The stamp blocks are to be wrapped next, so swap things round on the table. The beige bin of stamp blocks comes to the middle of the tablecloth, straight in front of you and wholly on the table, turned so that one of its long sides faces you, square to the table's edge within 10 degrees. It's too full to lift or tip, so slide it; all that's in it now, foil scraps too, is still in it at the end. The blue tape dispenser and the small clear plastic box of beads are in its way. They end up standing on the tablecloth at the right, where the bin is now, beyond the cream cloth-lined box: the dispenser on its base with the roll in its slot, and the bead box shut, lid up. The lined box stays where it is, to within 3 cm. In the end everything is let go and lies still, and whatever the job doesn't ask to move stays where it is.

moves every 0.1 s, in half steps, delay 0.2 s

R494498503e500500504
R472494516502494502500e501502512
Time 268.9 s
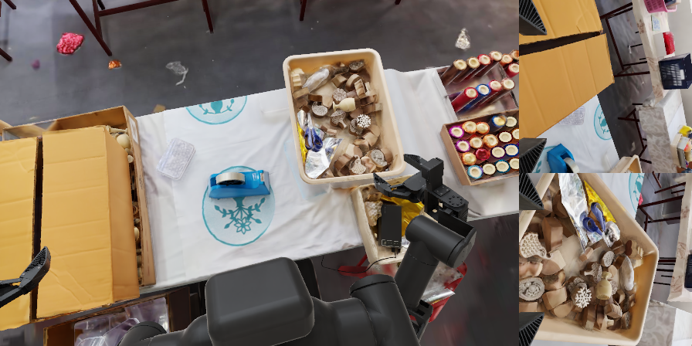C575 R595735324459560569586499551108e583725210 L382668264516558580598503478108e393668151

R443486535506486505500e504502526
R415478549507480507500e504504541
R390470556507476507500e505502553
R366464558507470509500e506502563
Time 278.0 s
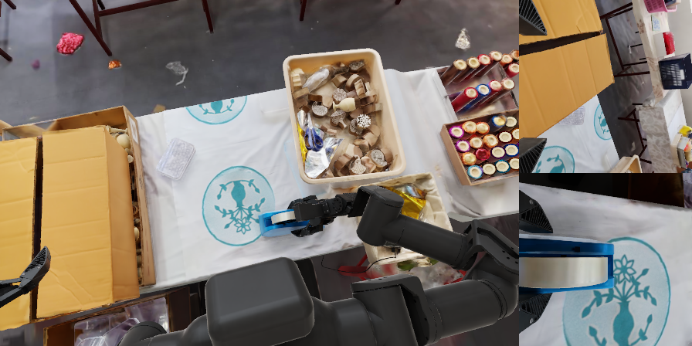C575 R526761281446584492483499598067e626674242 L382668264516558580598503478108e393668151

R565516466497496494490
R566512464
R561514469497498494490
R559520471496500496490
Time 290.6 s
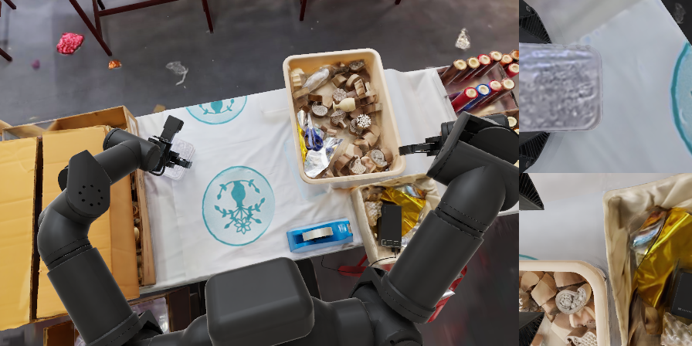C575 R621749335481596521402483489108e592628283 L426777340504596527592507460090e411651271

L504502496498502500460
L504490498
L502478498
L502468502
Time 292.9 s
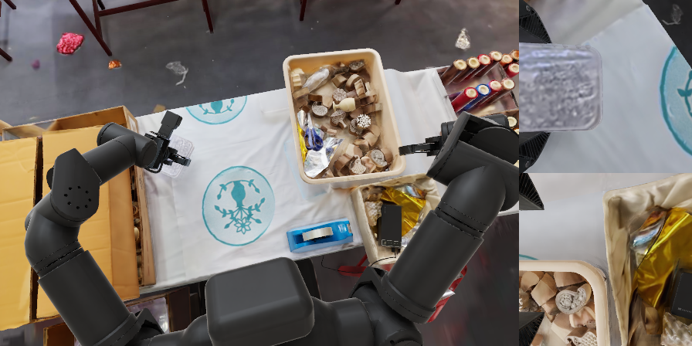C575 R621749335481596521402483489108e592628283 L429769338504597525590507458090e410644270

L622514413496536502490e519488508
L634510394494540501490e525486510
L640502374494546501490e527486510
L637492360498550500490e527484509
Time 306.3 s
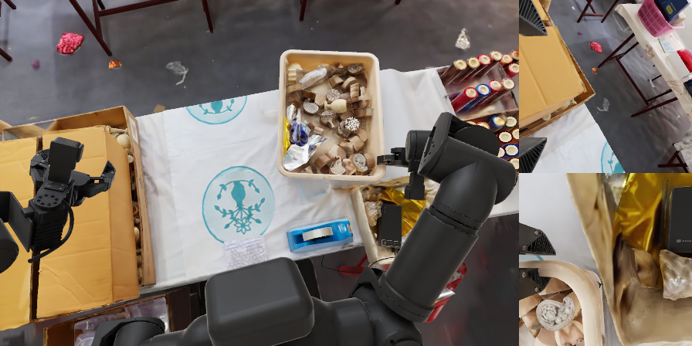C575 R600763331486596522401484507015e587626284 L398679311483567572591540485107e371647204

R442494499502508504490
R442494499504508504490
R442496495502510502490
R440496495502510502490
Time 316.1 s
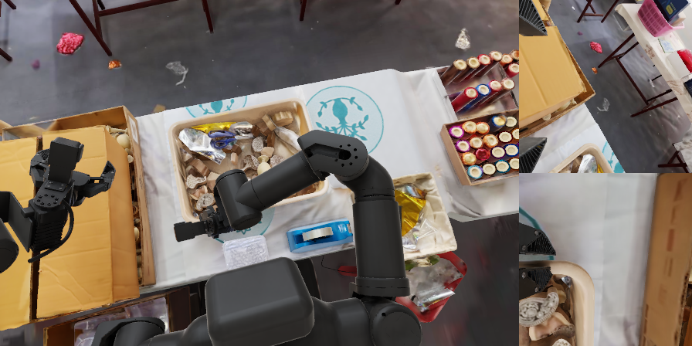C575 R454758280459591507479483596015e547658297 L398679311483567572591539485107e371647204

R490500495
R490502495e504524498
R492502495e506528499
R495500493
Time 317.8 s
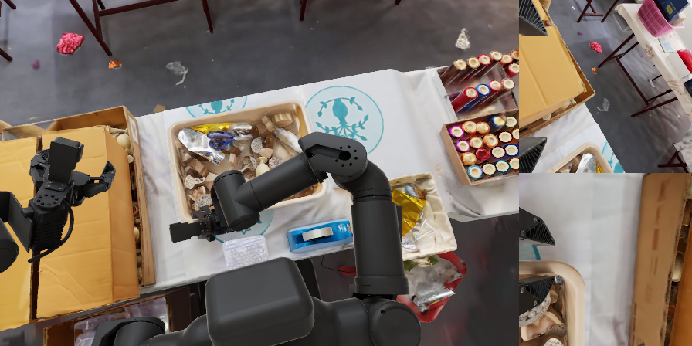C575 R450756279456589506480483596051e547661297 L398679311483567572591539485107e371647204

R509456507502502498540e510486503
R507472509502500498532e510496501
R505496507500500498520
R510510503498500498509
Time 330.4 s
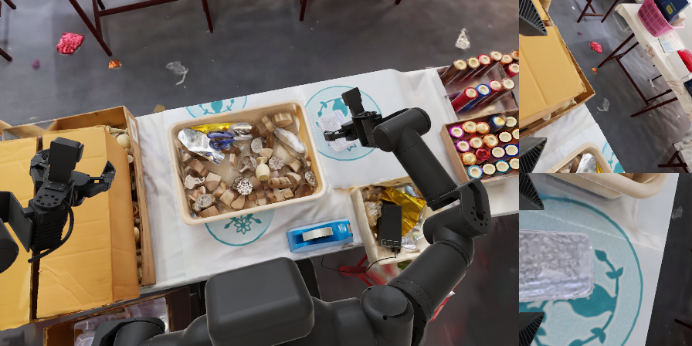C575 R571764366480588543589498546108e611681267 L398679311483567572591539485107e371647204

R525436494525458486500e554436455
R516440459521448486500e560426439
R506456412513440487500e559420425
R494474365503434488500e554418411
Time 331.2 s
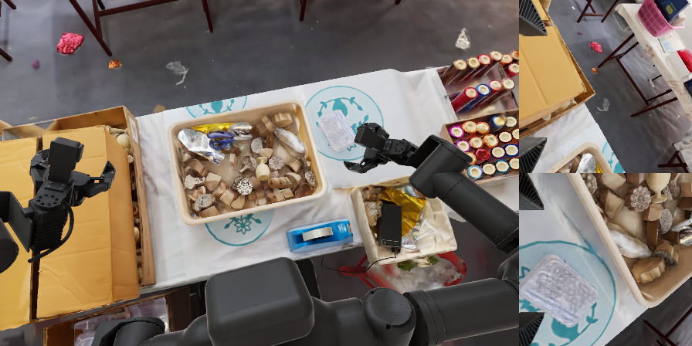C575 R571747330456585530526480595108e629655239 L398679311483567572591539485107e371647204

R474492275476450504500e503458400
R475486311480458504500e496470415
R477486359488470505500e494480435
R485488418493484505500e496488459
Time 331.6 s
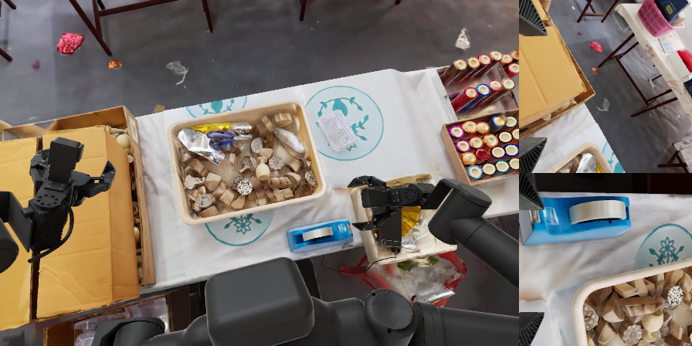C575 R566747287450586499491496599108e631646221 L398679311483567572591539485107e371647204

R495494467496494502500e497496484
R501500494
hold
hold
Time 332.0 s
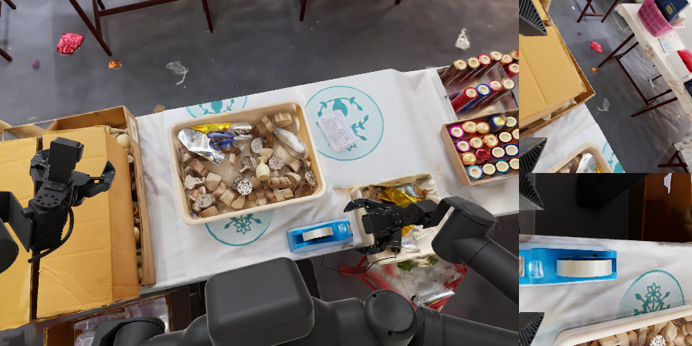C575 R563745272448585489480500598108e631644213 L398679311483567572591539485107e371647204

hold
R492510499
R486520499
R474536496
R469548491
R465552487
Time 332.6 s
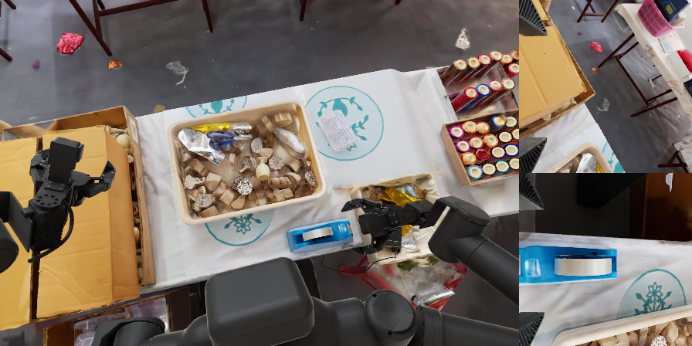C575 R561749273449585490480499598108e631646217 L398679311483567572591539485107e371647204

R465554487
R467554487
R469554485
R475544488
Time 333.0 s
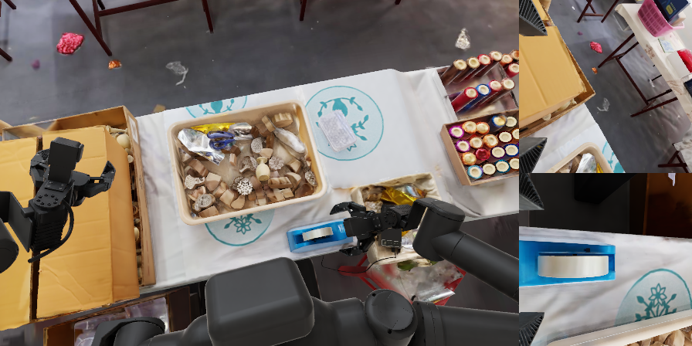C575 R554760272448585490480499598108e632651225 L398679311483567572591539485107e371647204

R481534490
R489524493
R493518493
R496512496
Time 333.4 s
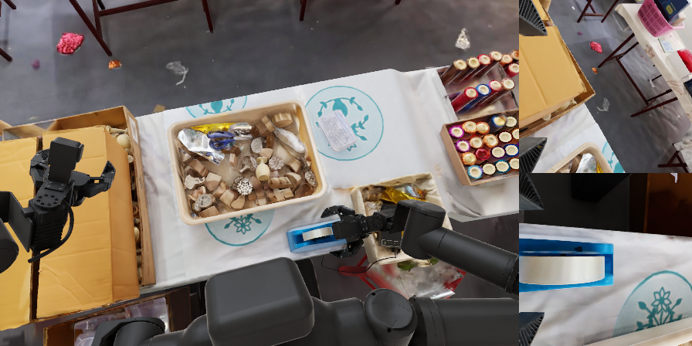C575 R549766270448585489480500598108e631655231 L398679311483567572591539485107e371647204

R498508496
R500506498500502500460
R500504498500502500460
R500502496498500500460
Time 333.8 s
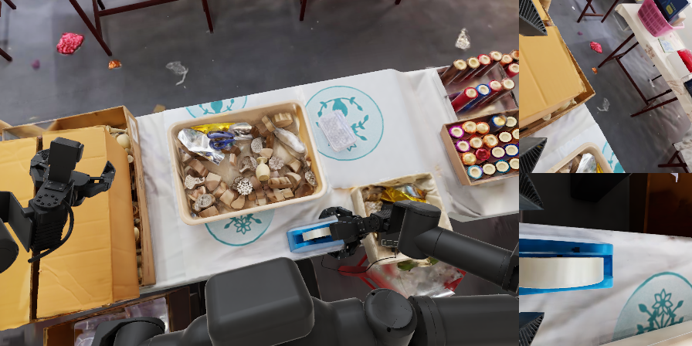C575 R549768270448585490480500598104e631656232 L398679311483567572591539485107e371647204

R500502496498500500460
R500502498500500500460
R500502498500500500460
R500502498500500500460
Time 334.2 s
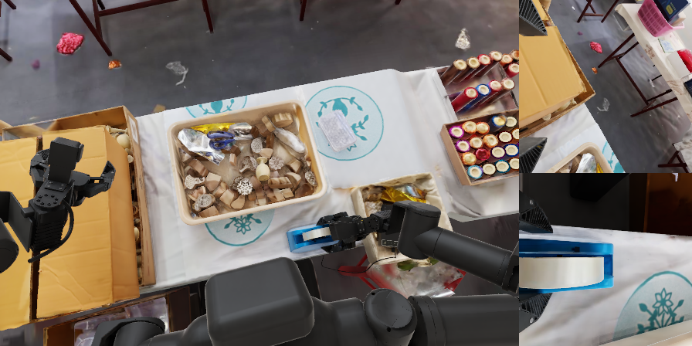C575 R549768270448585490480500598067e631656232 L398679311483567572591539485107e371647204

R500502498500500500460
R500490498
R500478498
R498450500
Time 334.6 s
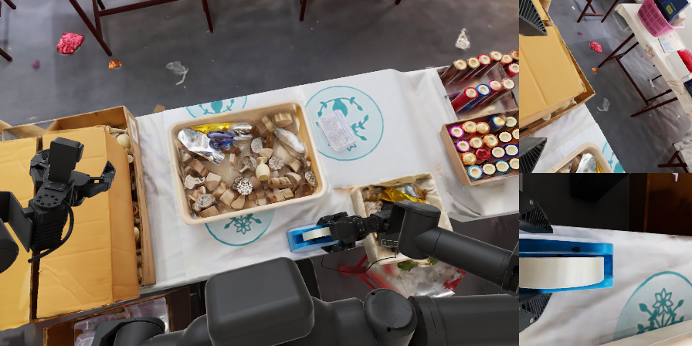C575 R549768270449585490481500598067e631655231 L398679311483567572591539485107e371647204

R493426505
R493418511
R495420510
R493420509
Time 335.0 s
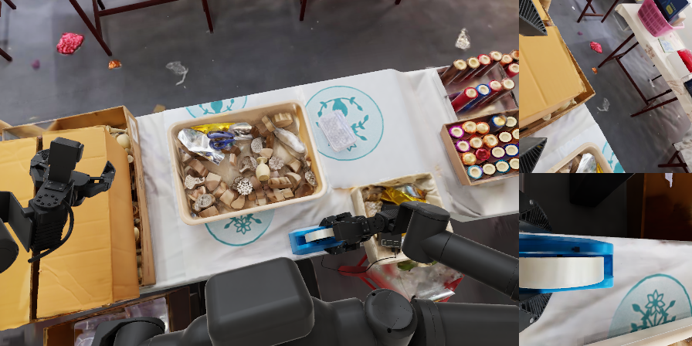C575 R550757269449585488481502598067e632651225 L398679311483567572591539485107e371647204

R493420509
R495420510
R495420510
R495414508
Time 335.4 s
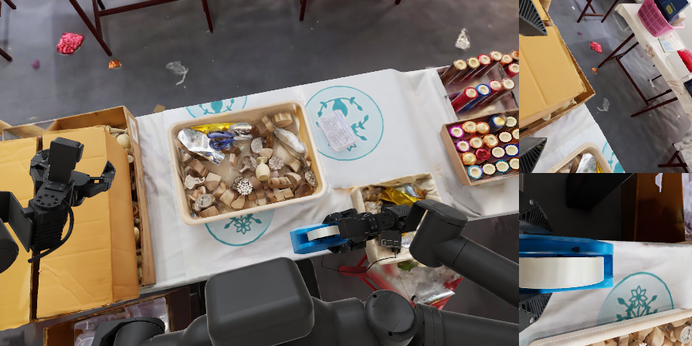C575 R549744269449585488481502598067e631646217 L398679311483567572591539485107e371647204

R497406508
R497440510
R499478512
R498494504
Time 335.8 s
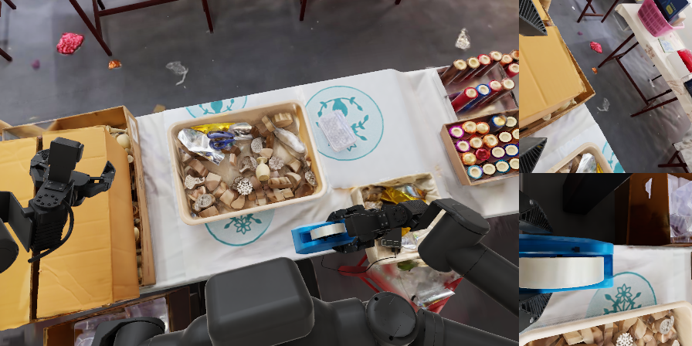C575 R549727269449585489481501598067e630643209 L398679311483567572591539485107e371647204

R496494502
R496494502
R498496504
R498496502
R498498502
hold
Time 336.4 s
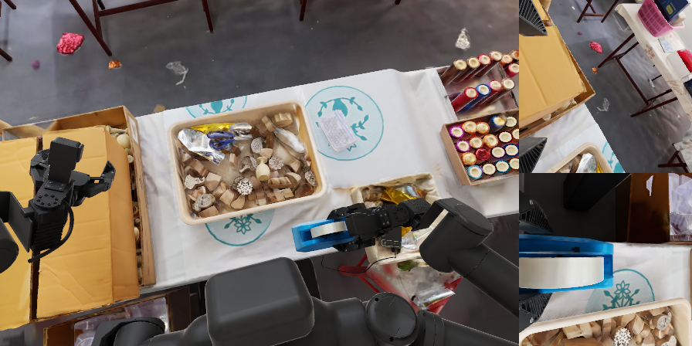C575 R549726270448585490481500598067e630643208 L398679311483567572591539485107e371647204

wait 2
R501500508500502500490e502500504
R507504529500508502490e503502512
R519508558502516502490e504506524
R529514583504524500490e507508535
R536518608504530500490e508512549
R545520629504534502490e507516559
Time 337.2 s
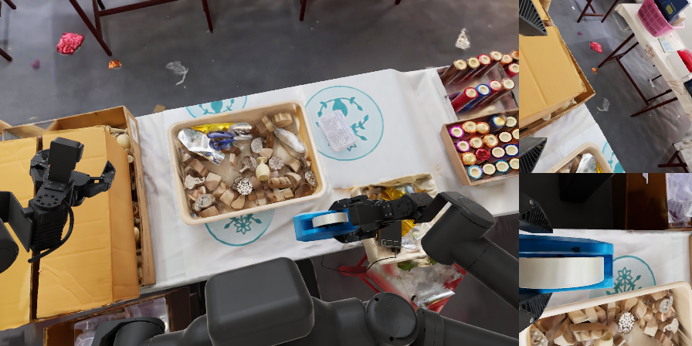C575 R552727281446584497491498600067e631644213 L398679311483567572591539485107e371647204

R553522645506540503490e504520567
R560524656506544503490e502524570
R568526663504548502490e497528576
R571530665504550502490e493532580
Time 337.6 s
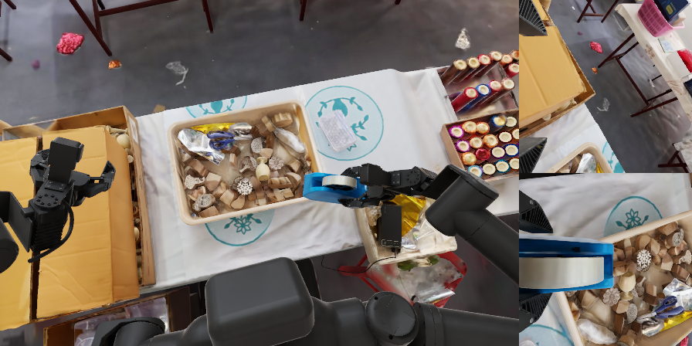C575 R562732310446583516521495598067e631649226 L398679311483567572591539485107e371647204

R576532661504550502490e487536579
R577538650502552502490e483538579
R578540640502552502490e477538574
R573542623500550502490e473540572
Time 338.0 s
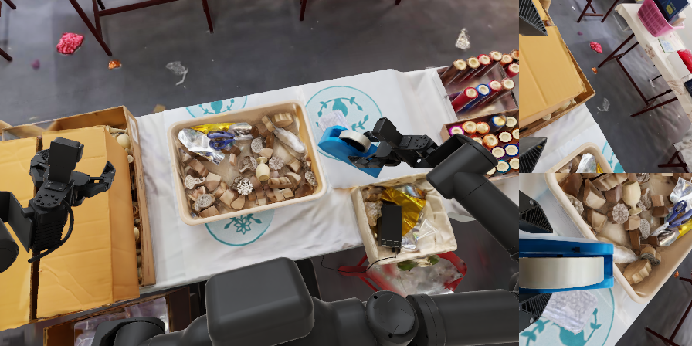C575 R576738339453581534552494585067e630655240 L398679311483567572591539485107e371647204

R571548603498548502490e470542566
R563554582494544501490e469542559
R555558561492542501490e467538553
R546552548494536501490e468534545
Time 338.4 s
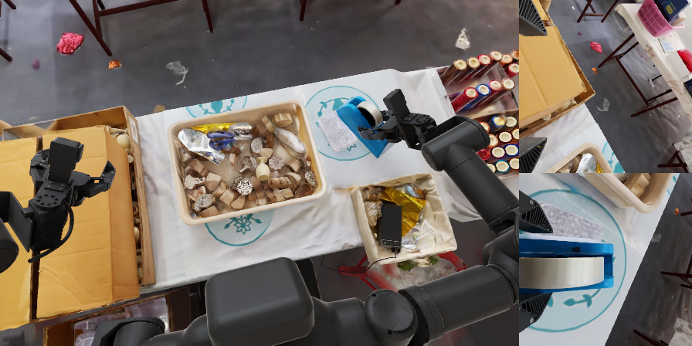C575 R592749365469582549581496558067e623664255 L398679311483567572591539485107e371647204

R537546535494530501490e472530538
R530538523494526501490e475524530
R521528514494518499490e482518520
R513516509496510500490e489510513
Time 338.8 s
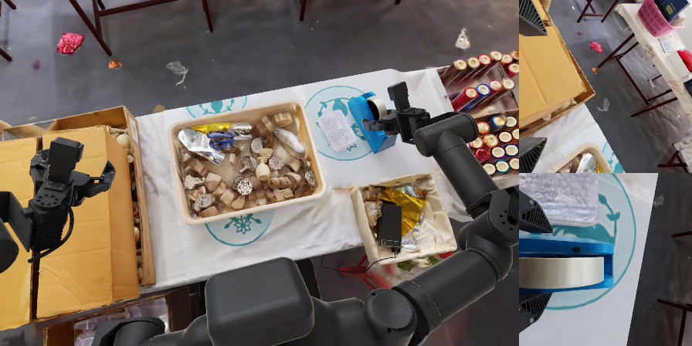C575 R600759371479584550592499540067e618669263 L398679311483567572591539485107e371647204

R505502507e496504504
R504496502
R504496504
R504498502
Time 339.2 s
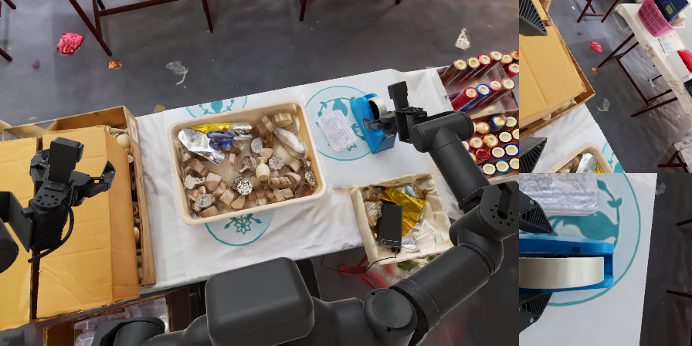C575 R601762372482585549594501534067e616672265 L398679311483567572591539485107e371647204

R504496502
R504496502
R504498502
hold
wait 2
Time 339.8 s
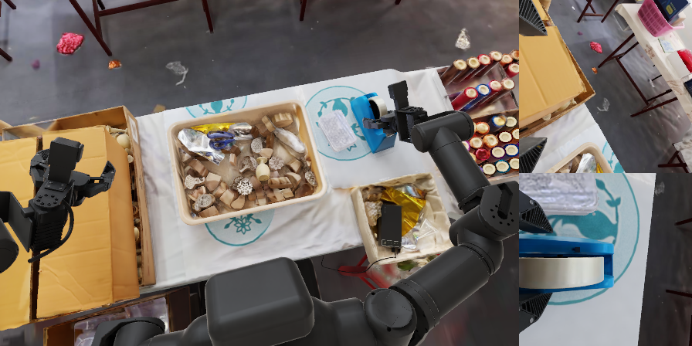C575 R602762373482585549594500534067e616672265 L398679311483567572591539485107e371647204

R502506500
R502514500
R498522500
R494524497
R494524497
R498522498
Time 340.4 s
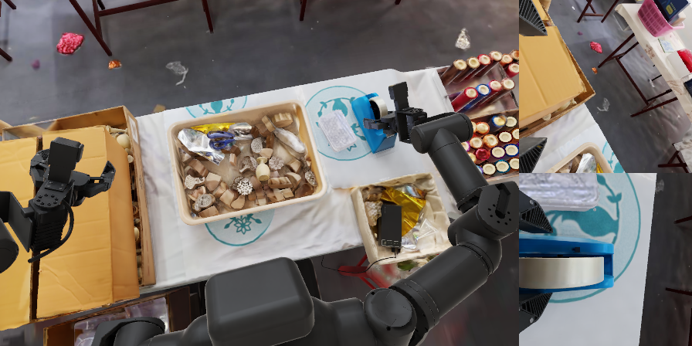C575 R602765373482585550594500533067e615673266 L398679311483567572591539485107e371647204

R498516498
R496512498
R496508498500500500525
R496504498500498500525
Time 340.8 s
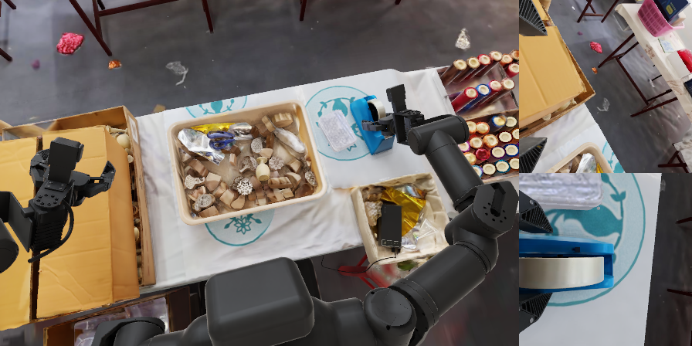C575 R602767373483585550594500533067e615674266 L398679311483567572591539485107e371647204

R498504496500498500521
R501512490496500500509
R499514488
R497512492
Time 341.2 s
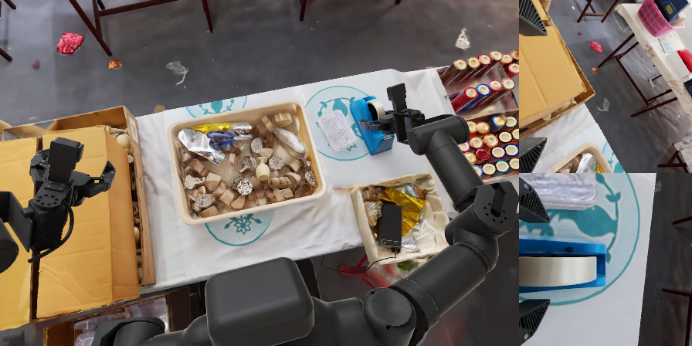C575 R602766374482584551594500533089e615674266 L398679311483567572591539485107e371647204

R498506496
R498504498
R501486492500500500519
R503470486500500500519
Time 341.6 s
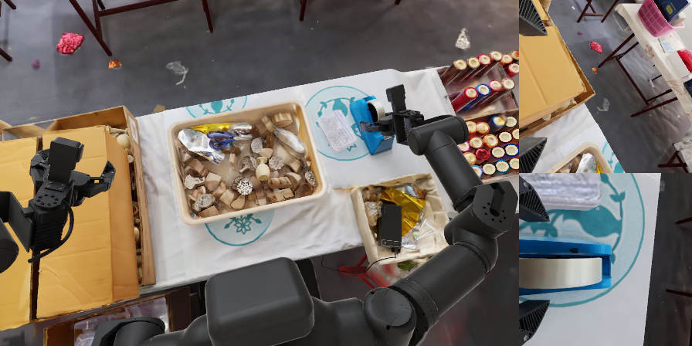C575 R602767373482585550594500533089e615674266 L398679311483567572591539485107e371647204

R512444481500500500515
R514424479502500500506
R514416479
R512418477
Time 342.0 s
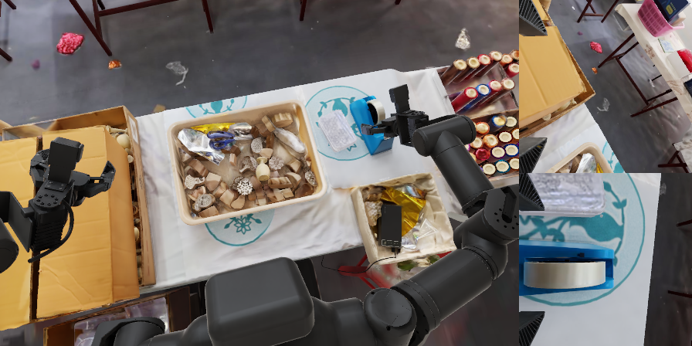C575 R603758369482585549594501534108e619669262 L398679311483567572591539485107e371647204

R510434483
R509446489
R505472494
R502488500
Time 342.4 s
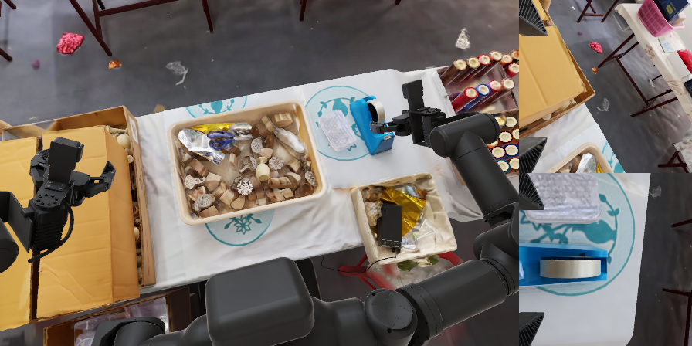C575 R604746364482585550594501534108e623663256 L398679311483567572591539485107e371647204

hold
hold
hold
hold
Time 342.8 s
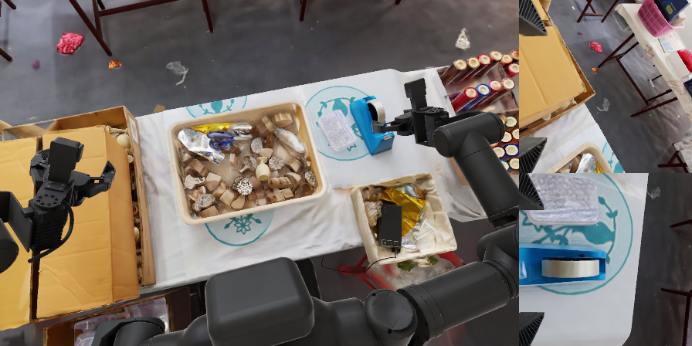C575 R604744364482585550594500534108e624662255 L398679311483567572591539485107e371647204

hold
hold
hold
hold
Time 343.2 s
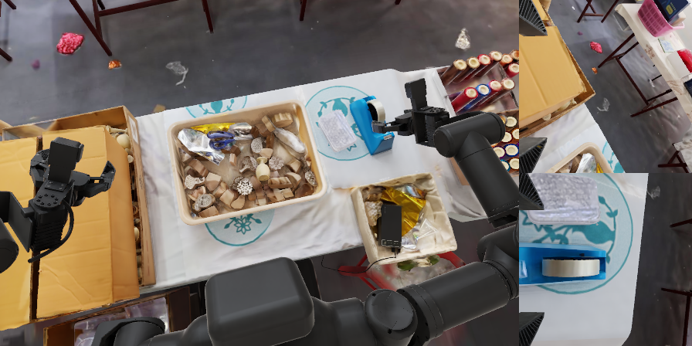C575 R605744364482585550594500534108e624662255 L398679311483567572591539485107e371647204

hold
hold
hold
hold
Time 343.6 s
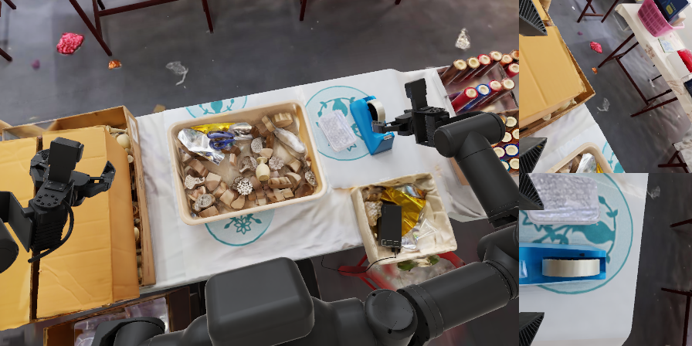C575 R605744364482585550594500534108e624662255 L398679311483567572591539485107e371647204

hold
hold
hold
hold
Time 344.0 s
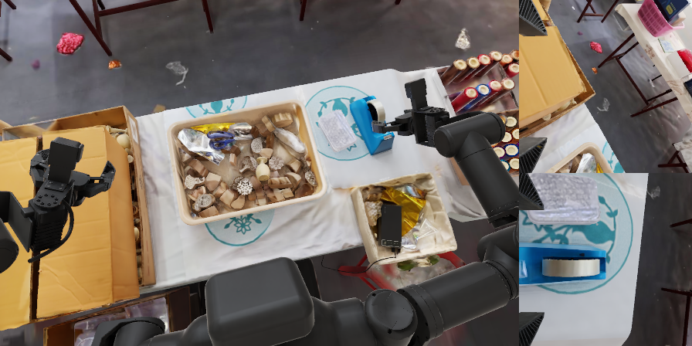C575 R605744364482585550594500534108e624662255 L398679311483567572591539485107e371647204

done
